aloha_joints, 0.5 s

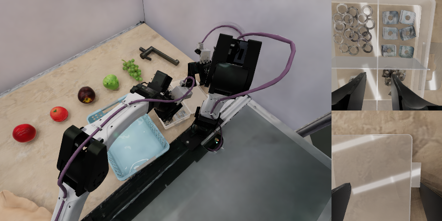R joints -60 80 36 -33 -39 -37, 183 -445 33, 63 16 -76, -20 -91 -35, 88. L joints -72 142 122 -41 17 25, 144 -245 25, -14 -52 -84, -98 20 3, 30. Camera -105 -5 689, 36 -32 -88, -66 -75 0
[-1.258, 2.485, 2.128, -0.718, 0.292, 0.440, 0.34, -1.046, 1.388, 0.623, -0.579, -0.682, -0.640, 0.99]

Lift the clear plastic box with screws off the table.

[-1.258, 2.466, 2.115, -0.690, 0.278, 0.440, 0.00, -1.037, 1.422, 0.620, -0.570, -0.673, -0.642, 1.00]
